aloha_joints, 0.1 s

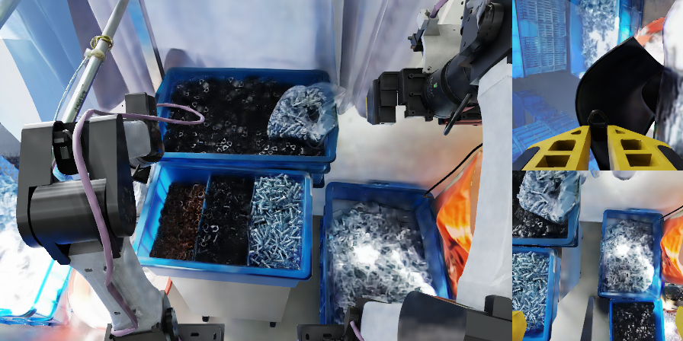R joints -13 76 98 -83 -5 -12, 272 -219 324, 48 -2 -88, 0 -100 2, 94. L joints 8 103 54 -19 -39 19, 344 324 55, 21 66 -72, 3 -74 -67, 12. Camera -87 9 710, 55 0 -83, 0 -100 0
[0.140, 1.796, 0.944, -0.329, -0.675, 0.327, 0.12, -0.226, 1.331, 1.714, -1.455, -0.089, -0.212, 1.00]

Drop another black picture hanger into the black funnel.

[0.158, 1.846, 0.921, -0.238, -0.678, 0.361, 0.07, -0.226, 1.331, 1.714, -1.455, -0.089, -0.212, 1.00]
